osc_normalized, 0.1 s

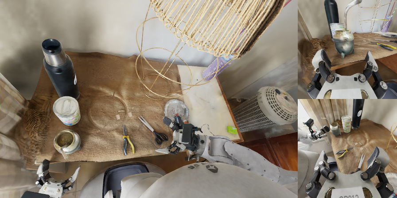R 262 -18 167, 40 89 -21, 91 -41 0, 125. L 210 320 52, 92 -31 23, -33 -95 1, 112. Camera 149 197 701, 41 -32 -85, -14 -95 29

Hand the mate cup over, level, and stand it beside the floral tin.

[0.000, 0.000, 0.000, 0.000, 0.000, 0.000, -0.99, -0.020, 0.002, 0.000, 0.000, 0.000, 0.000, -0.77]
